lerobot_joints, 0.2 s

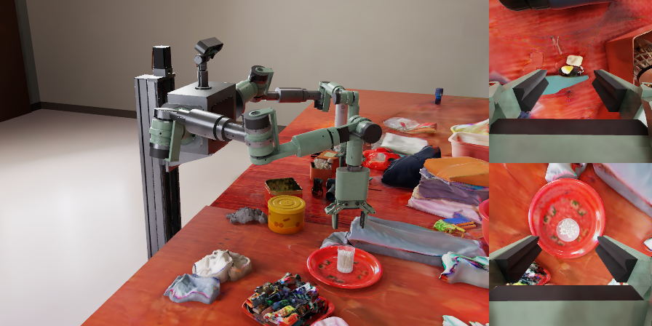R joints -5 55 25 -60 84 100 -76, 693 -311 154, 0 0 -100, 91 41 0, 74. L joints 20 36 -24 -103 -85 90 36, 561 443 70, 0 0 -100, -100 9 0, 63. Torso joints 505. Base. Camera 904 -1719 874, -35 87 -34, 93 37 0
{"right_j1.pos": -4.6, "right_j2.pos": 55.5, "right_j3.pos": 24.7, "right_j4.pos": -59.5, "right_j5.pos": 83.8, "right_j6.pos": 100.2, "right_j7.pos": -76.3, "right_grip.pos": 98, "left_j1.pos": 20.4, "left_j2.pos": 35.9, "left_j3.pos": -23.7, "left_j4.pos": -102.6, "left_j5.pos": -85.3, "left_j6.pos": 90.0, "left_j7.pos": 35.7, "left_grip.pos": 83, "t1.pos": 505.0, "forward.pos": 0.0, "left.pos": 0.0, "turn_left.pos": 0.0}

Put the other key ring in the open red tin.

{"right_j1.pos": -4.6, "right_j2.pos": 55.5, "right_j3.pos": 24.7, "right_j4.pos": -59.5, "right_j5.pos": 83.8, "right_j6.pos": 100.2, "right_j7.pos": -76.3, "right_grip.pos": 100, "left_j1.pos": 23.1, "left_j2.pos": 36.6, "left_j3.pos": -21.4, "left_j4.pos": -102.2, "left_j5.pos": -82.3, "left_j6.pos": 85.7, "left_j7.pos": 35.8, "left_grip.pos": 84, "t1.pos": 505.0, "forward.pos": 0.0, "left.pos": 0.0, "turn_left.pos": 0.0}
